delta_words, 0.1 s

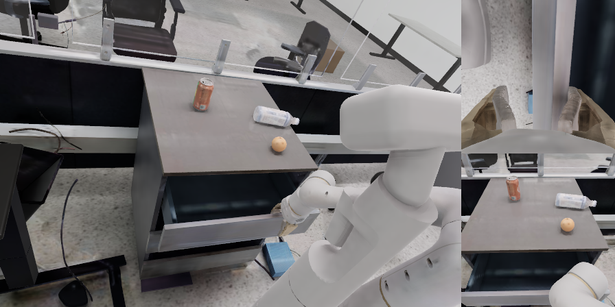R 433 838 655, -7 98 18, -31 -19 93, 67. Camera 700, 19 64 75, 96 -29 0

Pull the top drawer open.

R right 6 near 16 tipnear 3 cw 1 tipright 1 close 1
